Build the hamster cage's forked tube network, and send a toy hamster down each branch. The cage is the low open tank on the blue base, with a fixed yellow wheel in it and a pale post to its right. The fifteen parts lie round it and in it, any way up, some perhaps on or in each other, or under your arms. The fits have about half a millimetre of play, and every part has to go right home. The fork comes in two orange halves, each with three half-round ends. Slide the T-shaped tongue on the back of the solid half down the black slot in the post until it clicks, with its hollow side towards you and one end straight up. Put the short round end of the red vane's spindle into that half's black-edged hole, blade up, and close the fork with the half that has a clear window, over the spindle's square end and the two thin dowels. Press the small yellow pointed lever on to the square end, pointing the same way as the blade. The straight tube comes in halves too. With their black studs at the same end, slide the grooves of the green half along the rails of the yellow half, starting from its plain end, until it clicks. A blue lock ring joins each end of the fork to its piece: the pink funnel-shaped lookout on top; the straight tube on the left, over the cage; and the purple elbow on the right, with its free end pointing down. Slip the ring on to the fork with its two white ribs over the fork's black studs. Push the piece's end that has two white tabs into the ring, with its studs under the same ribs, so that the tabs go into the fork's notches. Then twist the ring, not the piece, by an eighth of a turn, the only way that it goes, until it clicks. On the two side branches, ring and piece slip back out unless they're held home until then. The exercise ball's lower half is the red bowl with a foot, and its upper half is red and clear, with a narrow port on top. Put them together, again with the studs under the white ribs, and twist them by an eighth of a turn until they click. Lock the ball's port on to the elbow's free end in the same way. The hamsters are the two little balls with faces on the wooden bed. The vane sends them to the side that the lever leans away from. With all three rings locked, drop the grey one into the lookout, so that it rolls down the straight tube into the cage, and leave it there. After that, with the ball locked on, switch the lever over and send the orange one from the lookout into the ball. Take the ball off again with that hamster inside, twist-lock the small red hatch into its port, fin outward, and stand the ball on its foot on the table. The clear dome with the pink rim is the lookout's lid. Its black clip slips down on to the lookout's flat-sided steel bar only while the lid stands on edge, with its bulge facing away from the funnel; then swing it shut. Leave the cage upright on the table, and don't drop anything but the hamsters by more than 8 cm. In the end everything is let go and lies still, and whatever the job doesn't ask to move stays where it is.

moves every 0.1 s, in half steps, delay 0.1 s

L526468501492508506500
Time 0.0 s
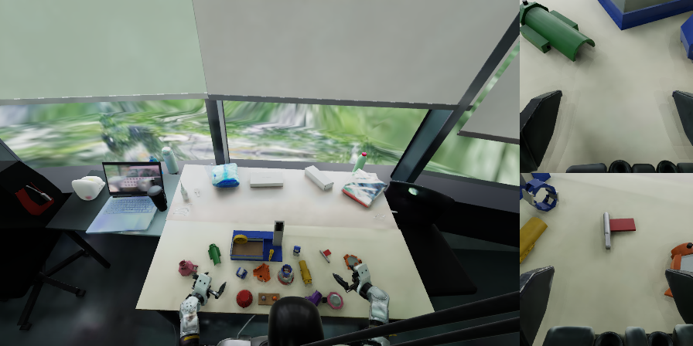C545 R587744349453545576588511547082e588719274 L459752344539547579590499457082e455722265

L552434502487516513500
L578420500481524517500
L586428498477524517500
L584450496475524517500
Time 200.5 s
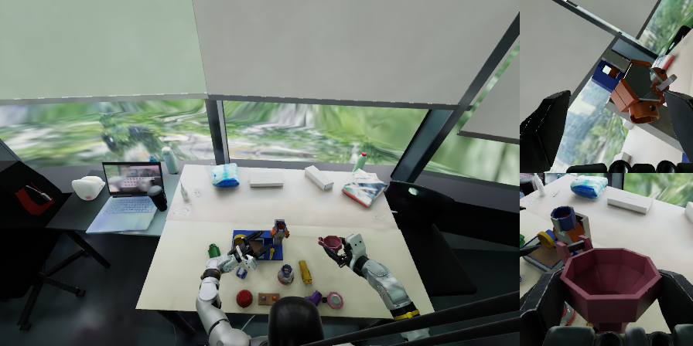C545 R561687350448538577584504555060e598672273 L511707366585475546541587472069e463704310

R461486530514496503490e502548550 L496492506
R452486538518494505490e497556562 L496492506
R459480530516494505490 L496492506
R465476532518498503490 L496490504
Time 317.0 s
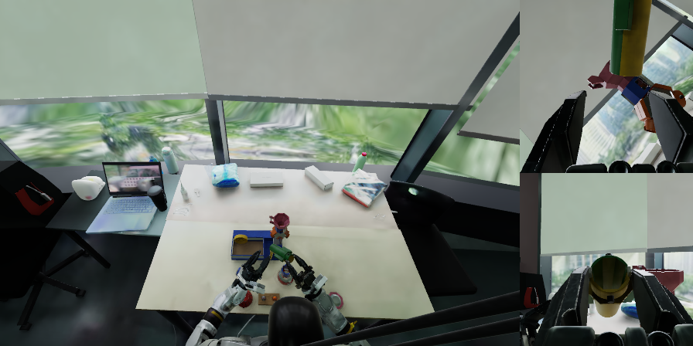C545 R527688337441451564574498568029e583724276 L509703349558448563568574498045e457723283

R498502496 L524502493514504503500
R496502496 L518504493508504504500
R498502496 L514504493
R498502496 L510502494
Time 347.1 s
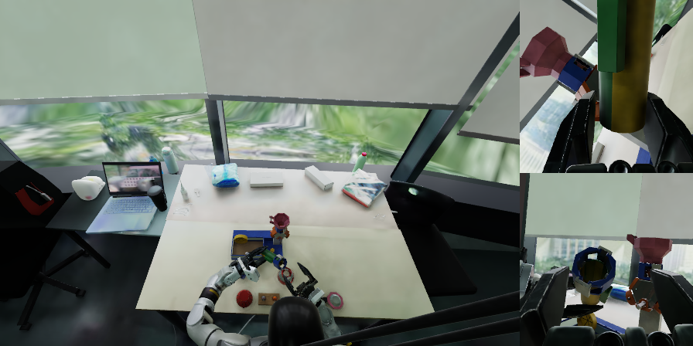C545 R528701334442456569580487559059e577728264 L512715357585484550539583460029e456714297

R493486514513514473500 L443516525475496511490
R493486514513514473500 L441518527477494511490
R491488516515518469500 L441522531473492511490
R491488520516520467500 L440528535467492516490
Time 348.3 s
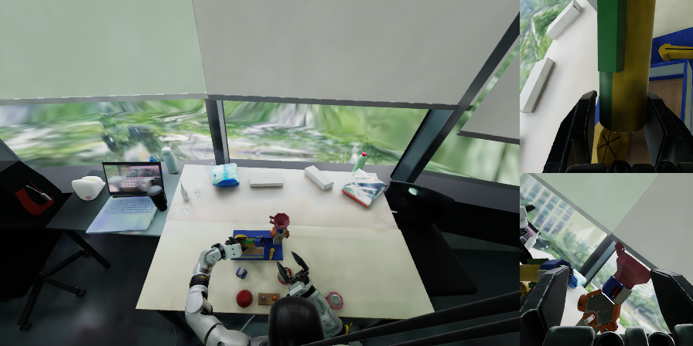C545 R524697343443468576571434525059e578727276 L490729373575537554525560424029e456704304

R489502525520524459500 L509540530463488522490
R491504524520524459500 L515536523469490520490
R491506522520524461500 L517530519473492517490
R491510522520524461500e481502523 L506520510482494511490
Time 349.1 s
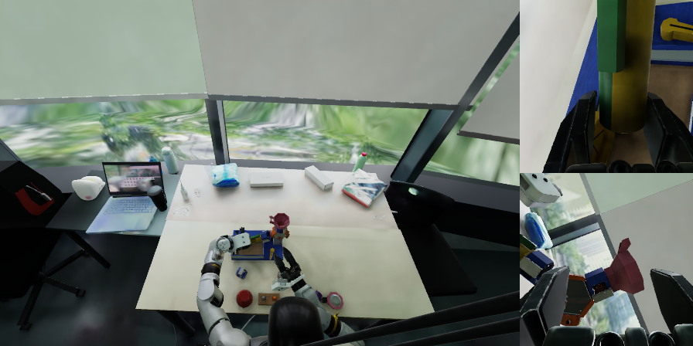C545 R520701350451476584534406493059e575726285 L493737378565560547525541412029e464701312

R487514523522524461500 L504494502
R487516523522524461500 L502494502
R489516523522524461500 L502494502
R489520523522524461500 L500496502
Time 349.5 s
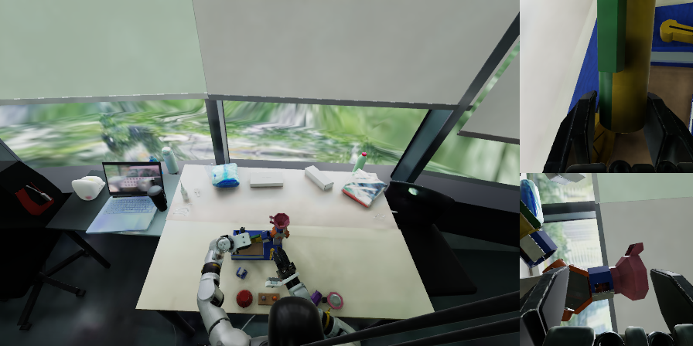C545 R518705354457478587510402480059e572726289 L493737378565560546525541412029e464701312

R487520521524524461500 L500496502
R485522521524524459500 L500496502
R485522521524522459500 L500496502
R487522519522520463500 L500496502
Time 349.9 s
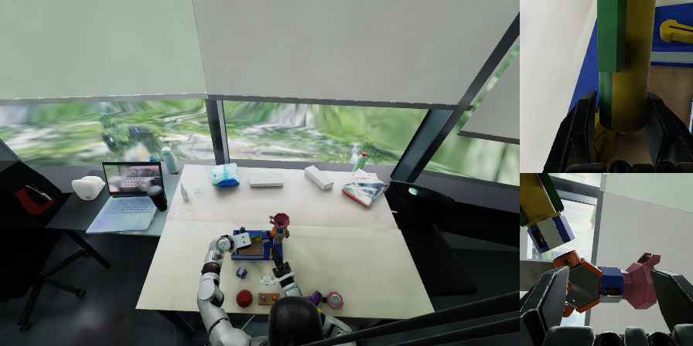C545 R516711358463478590484406471059e567726291 L493737378565560546525541412029e464701312

R489522515521516469500 L500496502
R488516511519514473500 L500496504
R490504508515508481500 L500496502
R490498504513506485500
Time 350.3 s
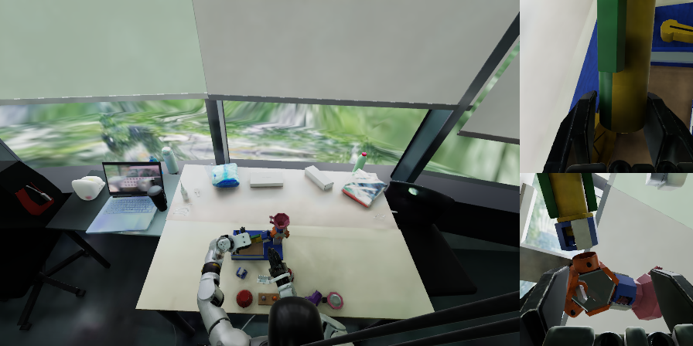C545 R515717361468477592465413466059e563727292 L493736378565560547525541412029e464701312

R490498504513504487500
R488498505513504487500e487490519
R488498505513504487500e487488521
R488502505512504489500
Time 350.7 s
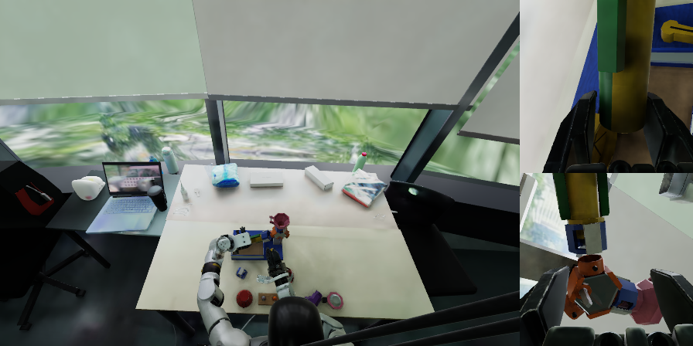C545 R514719362469476592457417464059e561727293 L493736378565560547524542412029e464701312

R494504504508504492500
R492494502506502496500
R492488500506500498500
R492486500508500500500
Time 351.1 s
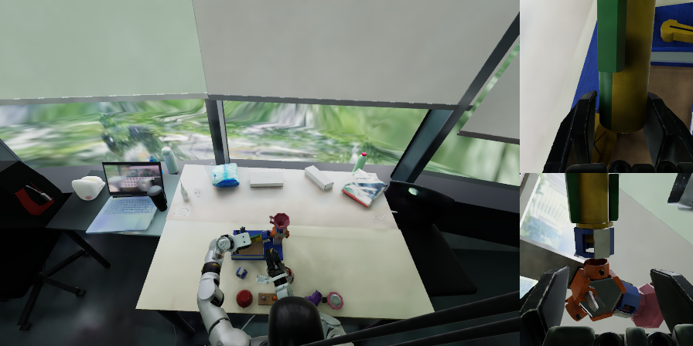C545 R514721362470476592453419464059e560726294 L493736378565560546524542412029e464701312

R492484498508498500500
R492484498508498500500
R494484498506498500500
R494484500506498500500
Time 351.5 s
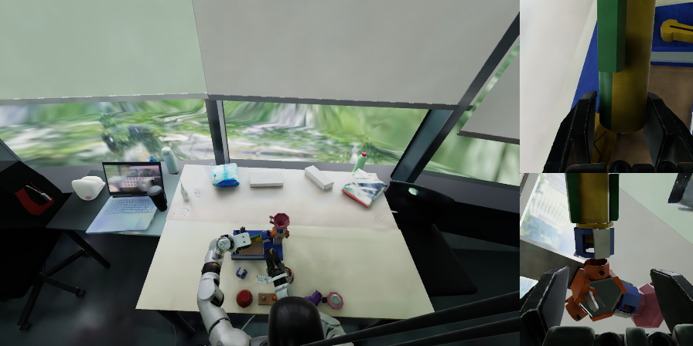C545 R514721362471475592453419464059e560726294 L493736378565561546524542412029e464701312

R494486500506498500500
R494488500506500498500
R494486500506500498500
R494486500506500498500
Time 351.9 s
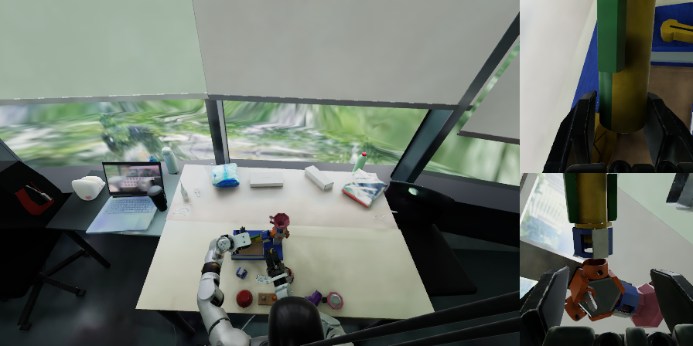C545 R514721362471475592454419464059e560726294 L493736378565561546524542412029e464701312

R492484498506498500500
R492484498508498500500
R492484498508498500500
R492484500508498498500
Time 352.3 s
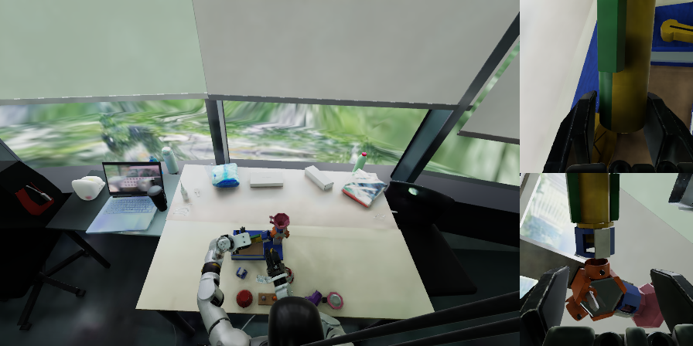C545 R514721362471476592454419464059e560726294 L493736378565561546524542412029e464701312

R494486500506498498500
R492486500506498500500
R492486500506498500500
R492484498506498500500
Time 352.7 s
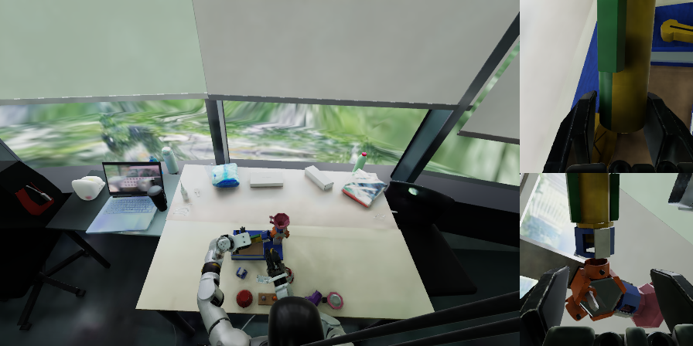C545 R514721362470475592454419464059e560726294 L493736378565560546524542412029e464701312

R494486500
R494486500
R494486500
R494486500
R494486500
R494486500
R494486500
R494488500
R496492498
R498496500
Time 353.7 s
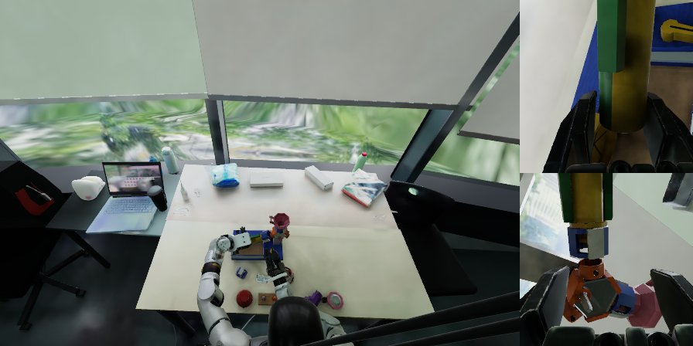C545 R513720362470474592454420462059e560726295 L493736378565560546524542412029e464701312

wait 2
L502498500502498500490
R498496500 L506496500
R498496500 L508498500504498498490
L508500498
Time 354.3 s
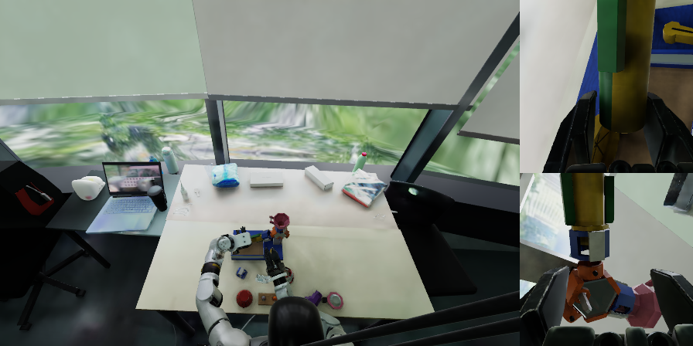C545 R513720362470474592454420462059e560726295 L494735378564560548524543413029e463700312

L508500498502496498490
L508496500
L512494499
L512494499
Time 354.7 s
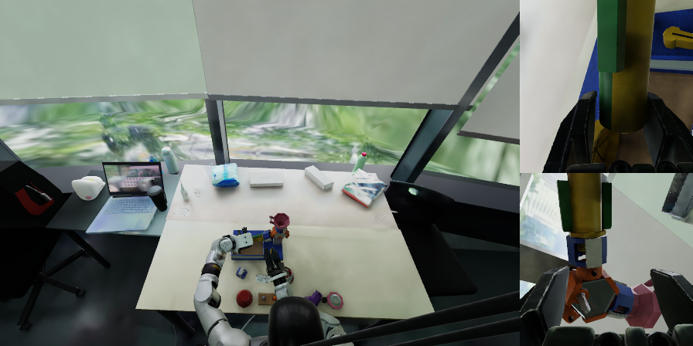C545 R513719362470473592454420461059e560726295 L495735378564559549525544414029e462701311

L514492499
L516492499
L514494499
L510496500
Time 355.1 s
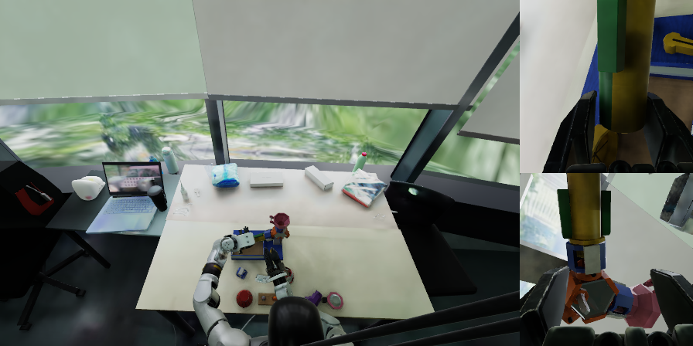C545 R513719362470473591454420461059e560726295 L497734378563560550526544414029e461700310

L506498500
L506498500
L506498500
L506498500
L506498500
L506498500
L506498500
L506498500
L504498500
L506498500
L506498500
L504498500
L504498500
L506498500
L506498500
L504498500
L504498500
L504498500
L504498500
L506498500
L504498500
L504498500
L504498500
L504498500
L504498500
L508496500502502498490
L512494501
L514492501
L510492502502502498490
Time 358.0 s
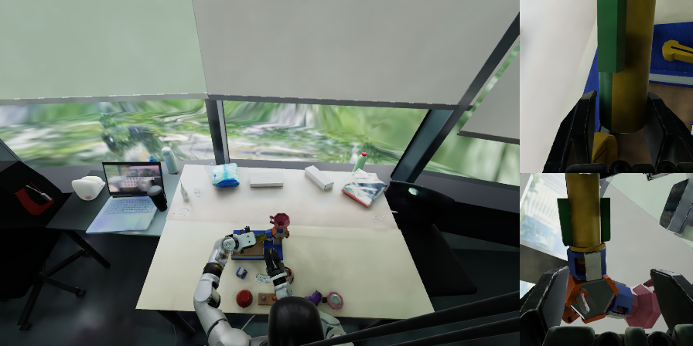C545 R513719362470473591454420461060e560726295 L498733378564559549526544414029e462700311

L508494502
L512492501
L512492501
L510492502
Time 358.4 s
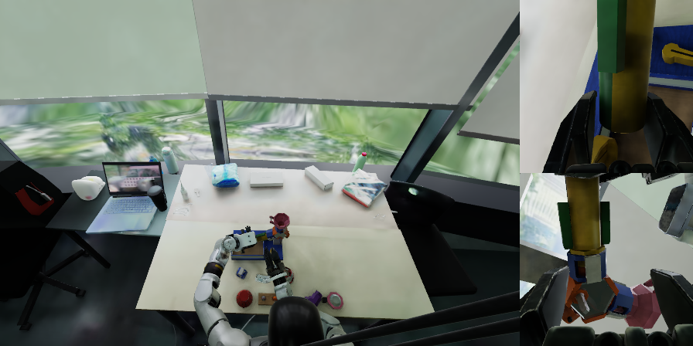C545 R513719362470473591454420461060e560726295 L499733378564559549526544414029e462700311

L510492502504504498490
L510492502504504498490
L510492502504504498490
L510490502
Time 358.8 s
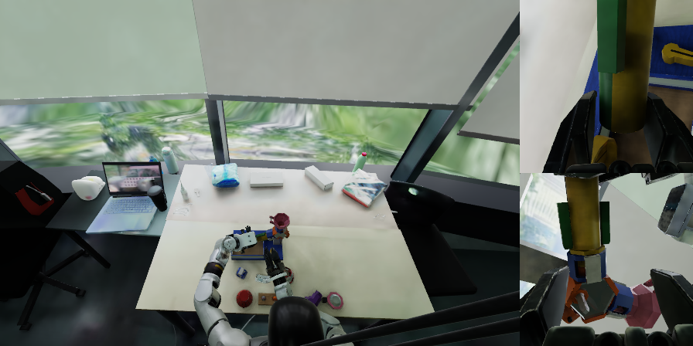C545 R513719362470473591454420461060e560726295 L499733378564559549526543414029e462700311

L510490502
L510492500
L510492500
L510490502
R513502521502498500490 L510490502
R526502539504498500490 L510490502
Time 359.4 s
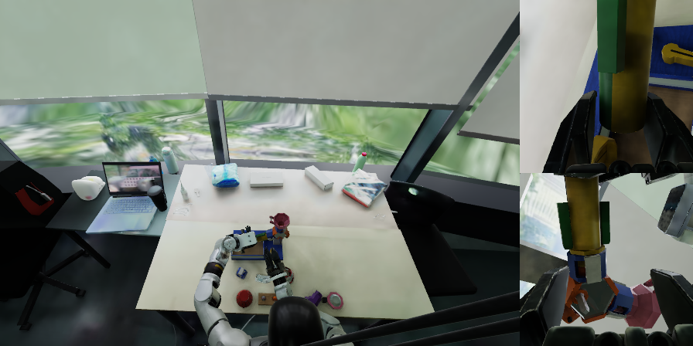C545 R513719363469472591454421460058e560726295 L499733378564559549526543414029e462700311

R532508549502498500494 L510492502
R528510537 L510490502
R514506531 L510490502
R501500528 L510492500
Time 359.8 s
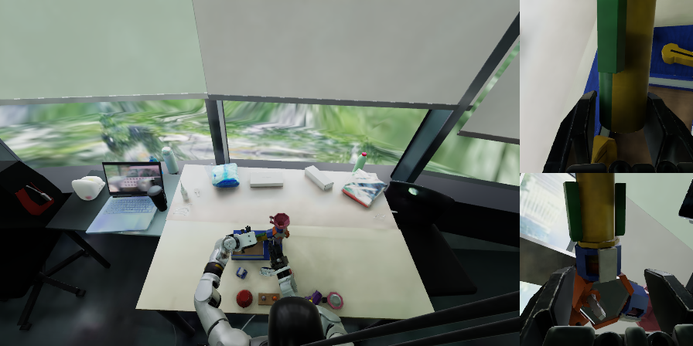C545 R517719369468470590454422457050e560724297 L499733378564559549526543414029e462700311

R497498526 L510490502
R497500522 L510490502
R499502520 L510492500
R499502518 L510490502
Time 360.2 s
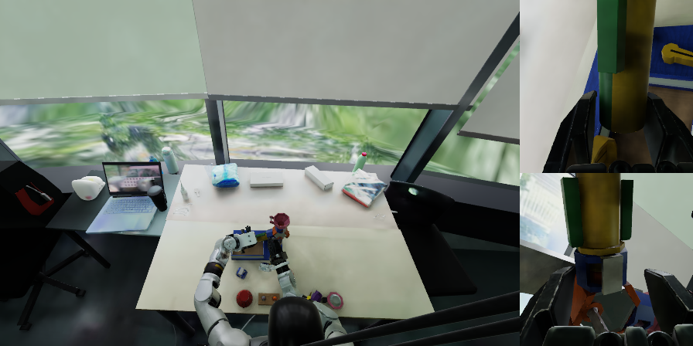C545 R516718373468470590454422457050e558722300 L499733378564559549526543414029e462700311

R499500514 L510490502
R499500514 L510492502
R499500516 L510490502
R501500512 L510490502
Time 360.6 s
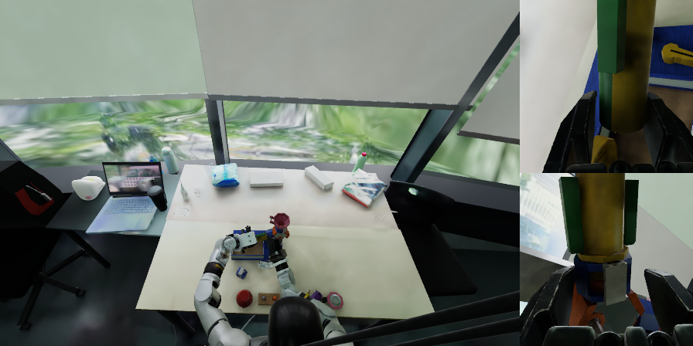C545 R515717375468470590454422457050e556722301 L499733378564559549526543414029e462700311

R502502506 L510492502
R502502502 L510492502
R502502504 L510490502
R502502504 L510490502
R502502502 L510490500
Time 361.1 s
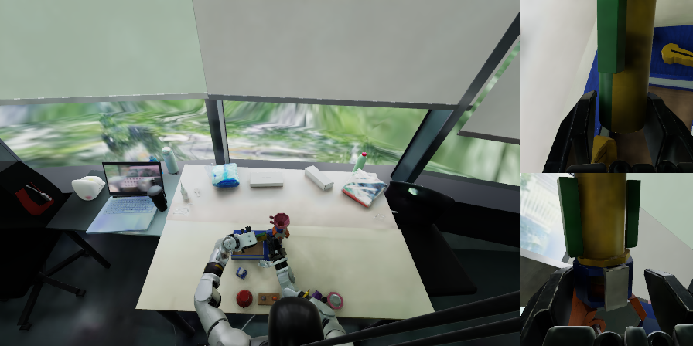C545 R515717376468470590454422458050e556721301 L499733378564559549526543414029e462700311

L510490502
L510490502
L510492502
L510492502
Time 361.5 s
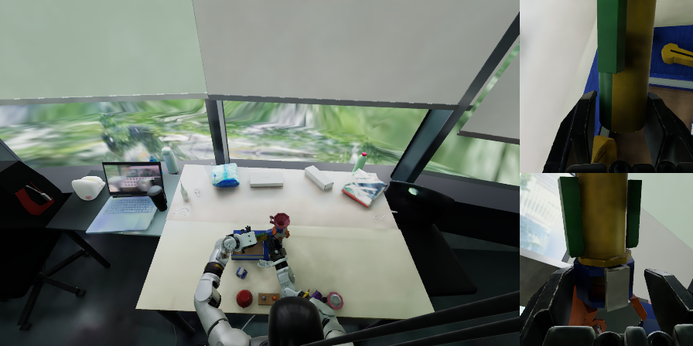C545 R515717376468470590454422458050e555721301 L499733378564559549526543414029e462700311

L510490502
R502502504 L510492502
R504504504 L510492502
R502504504 L510490502
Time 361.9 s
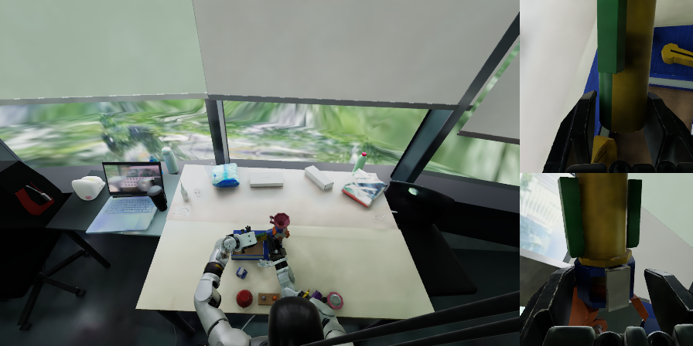C545 R515717376468470590454421458050e555721301 L499733378564559549526543414029e462700311

R502502502 L510490502
R504500502500500500460 L510490502
R502498500500498500460 L510490502
R500498500500498500461 L510490502
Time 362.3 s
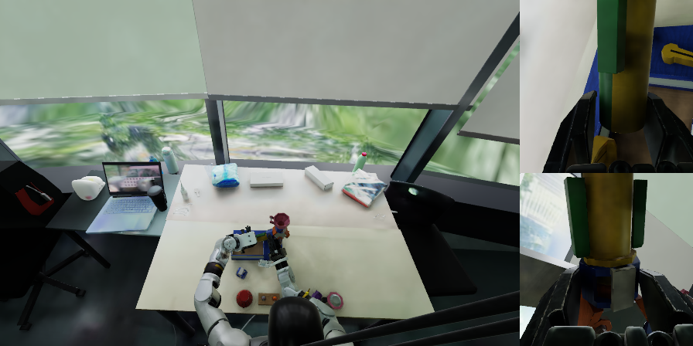C545 R515718377468471590454421459040e556721302 L499733378564559549526543414029e462700311

R498498500500498500461 L510490502
R500498500502500500461 L510492502
L510492502
L510492502
L510492502
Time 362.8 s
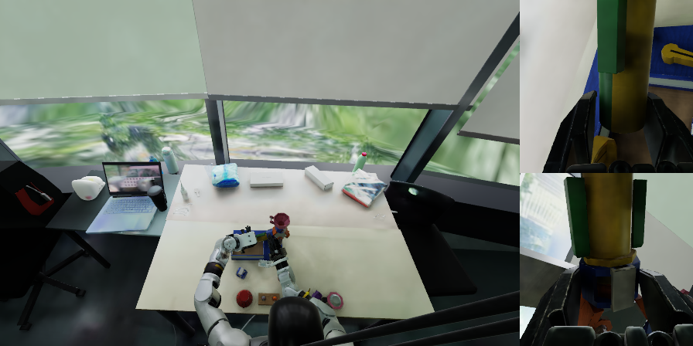C545 R515718377468471590454421458040e556721302 L499733378564559549526543414029e462700311

L510492502
L510492502
L510492502
L510492502
